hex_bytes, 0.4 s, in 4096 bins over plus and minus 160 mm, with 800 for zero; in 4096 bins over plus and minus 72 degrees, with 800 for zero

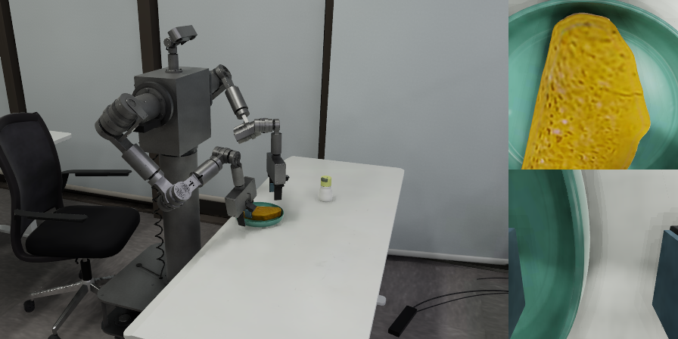R -36 836 1726, 12 97 21, -48 25 -84, 45. L 86 766 1822, 0 100 0, 18 0 -98, 77. Camera 877, 0 34 94, 100 0 0

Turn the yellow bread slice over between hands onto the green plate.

7FB87961B8028037FD7297DF803A278017F47E611D
